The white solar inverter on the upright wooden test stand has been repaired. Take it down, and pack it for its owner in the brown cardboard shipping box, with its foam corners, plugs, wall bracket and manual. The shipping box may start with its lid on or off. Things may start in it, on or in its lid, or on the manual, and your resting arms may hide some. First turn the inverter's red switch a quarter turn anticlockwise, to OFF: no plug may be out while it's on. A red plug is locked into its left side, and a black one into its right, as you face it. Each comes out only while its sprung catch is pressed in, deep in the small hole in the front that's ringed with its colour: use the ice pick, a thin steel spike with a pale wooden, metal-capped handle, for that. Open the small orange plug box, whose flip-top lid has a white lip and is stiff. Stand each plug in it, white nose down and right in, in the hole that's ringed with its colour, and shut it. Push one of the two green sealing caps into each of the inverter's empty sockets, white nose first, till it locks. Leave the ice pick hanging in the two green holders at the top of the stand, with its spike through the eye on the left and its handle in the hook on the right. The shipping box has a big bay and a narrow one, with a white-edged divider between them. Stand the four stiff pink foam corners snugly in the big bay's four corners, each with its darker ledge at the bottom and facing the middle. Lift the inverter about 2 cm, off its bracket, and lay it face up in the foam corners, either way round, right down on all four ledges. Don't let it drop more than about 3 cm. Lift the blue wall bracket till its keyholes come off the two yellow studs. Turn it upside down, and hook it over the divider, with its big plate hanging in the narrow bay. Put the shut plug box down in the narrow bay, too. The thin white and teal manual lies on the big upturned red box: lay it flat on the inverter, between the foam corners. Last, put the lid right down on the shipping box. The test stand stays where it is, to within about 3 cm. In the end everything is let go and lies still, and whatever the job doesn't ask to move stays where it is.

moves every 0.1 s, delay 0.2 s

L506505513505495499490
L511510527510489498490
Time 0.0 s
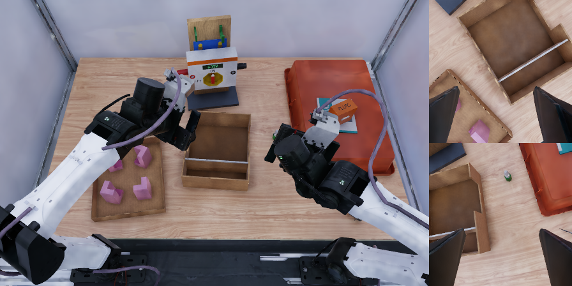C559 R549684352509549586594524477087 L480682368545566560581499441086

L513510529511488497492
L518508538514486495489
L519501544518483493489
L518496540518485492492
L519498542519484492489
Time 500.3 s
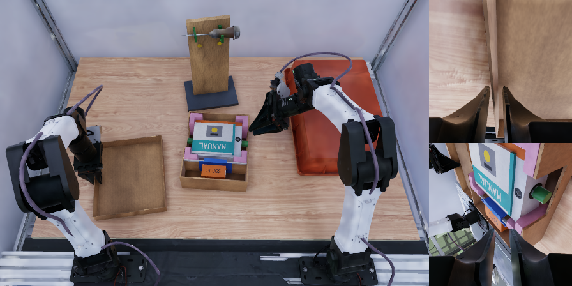C559 R528709383420559507559581496017 L410737355500600500599500514004

R500504500 L500504498
R500504500 L500504498
R500504500 L500503498
R500503500 L500503498
R500503500 L500503498
R500503500 L500503498
R500503500 L500503499
R501503500 L500503498
R500503500 L500503498
R500503500 L500503498
R500502499 L500503498
L500503498
L500503498
L500503499
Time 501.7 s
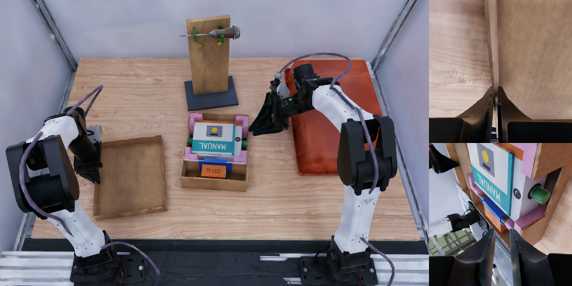C559 R528710382420559506559581495017 L410737355500600500599500514004

L500503499
L500503498
L500503498
L500503498
L500503498
L500496498
L500488498
L500481498
L500474499
L500466500
L500461502
L500465503
L501471502503500500497
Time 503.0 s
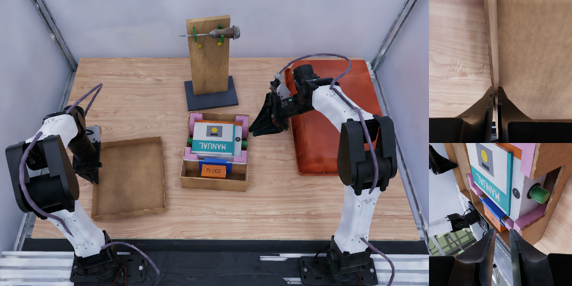C559 R528710382420559506559581495017 L409734354500600497599501514004

L501476501503500500497
L501477503504500501497
L500478504505500501497
L500478505505500501497
L500480506505500501497
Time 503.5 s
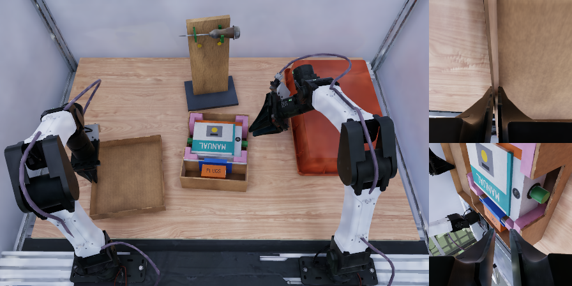C559 R528710382420559506559581495017 L409732353500600495599500514004

L501487504503500500497
L501496501
L502502498
L502503499
L501504500
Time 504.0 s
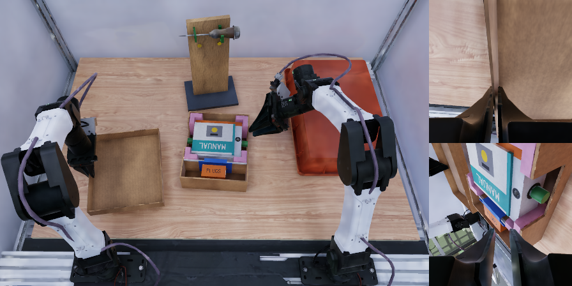C559 R528710382420559506559581495017 L409726355499600500599501514004

L501504501
L501503501
L501503501
L501503501
L501503501
L500503501
L500502501
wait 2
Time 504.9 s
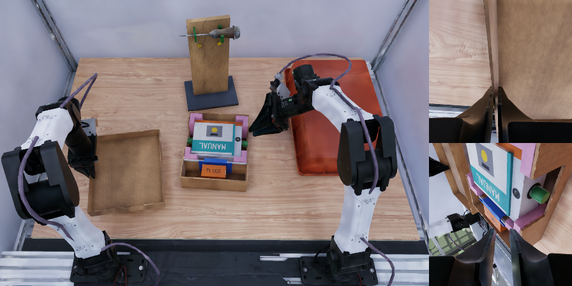C559 R528710382420559506559581495017 L409727355500600499599500513004

hold
R498495497507500500500 L501485500504501501497
R496491494513499500500 L503470499507502501497
R496488493516499500500 L503464499508502501497
R494478496523499499506 L508455499515504502497
R492476498528498499506 L512452498521506503497
R491478496530498499508 L517453495524509503497
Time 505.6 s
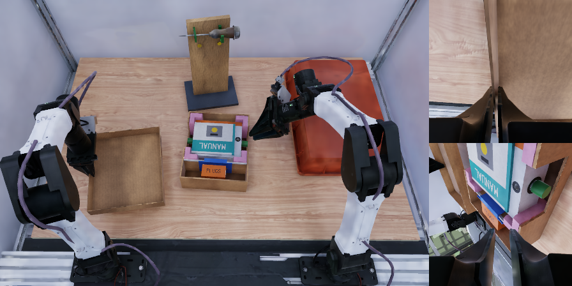C559 R528708379419558511558581503019 L410720356499600505599501513004

R490478497532498499500 L519456493525510503497
R491478499533498499506 L518461493524510503497
R492478501534499499500 L517465497525510504497
R493477502534499499506 L516465500526510504497
R493477502535499499500 L515464501527510504497
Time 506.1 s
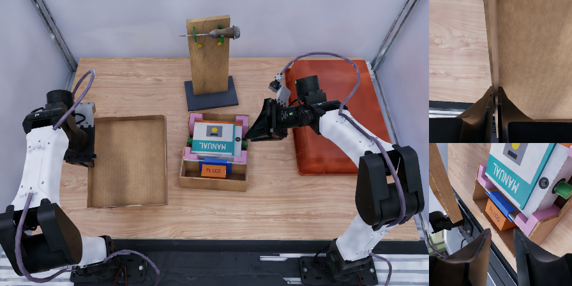C559 R524701372418552525557576530029 L417702353497593536600502504004

R493476502535499498506 L515462503528510504497
R492475502535500498500 L515462504529509504497
R493475502535500499506 L515463505529509505497
R493474502535500499500 L515462506529509505497
R494474502535501499506 L514461507530509505497
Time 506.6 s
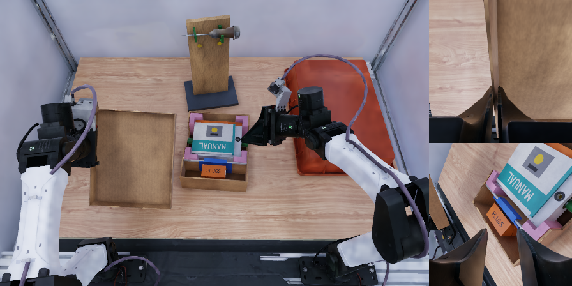C559 R521694367417540538556561556036 L424688351499577564600507494004

R493473502535501499500 L513459508530508505497
R493472502536501499506 L512459508531507505497
R494471502536501500500 L512457509532507505497
R494471502536502500506 L511457509532506505497
R494471501535502500500 L510455509533505505497
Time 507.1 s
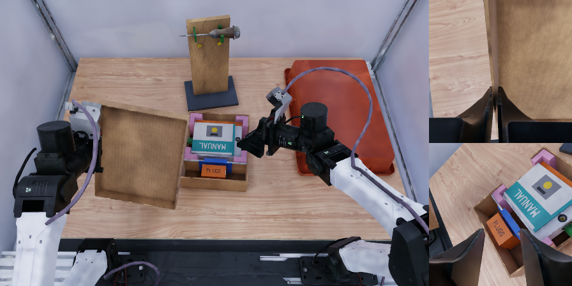C559 R518688361415525546552538576044 L432676349507553585598513483004

R494469500535502500506 L510454509533504505497
R495468500535502501500 L509452508534503505497
R495468500535503501506 L508450507535503504497
R495469499535503501500 L508449506536502503497
R495468498535503501506 L507448504536502503497
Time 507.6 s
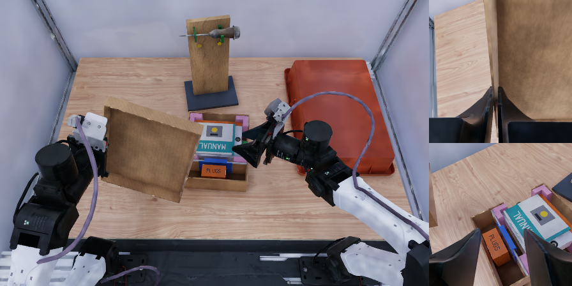C559 R516681356413507549549509587051 L439665349518524595594524476004

R496467498535503502500 L508447502537502502497
R497467497535503502506 L506445501537502502497
R496467496535503502500 L506445500537502501497
R496467495535503502500 L506445498537502500497
R496466494535503503500 L508445496538503500497
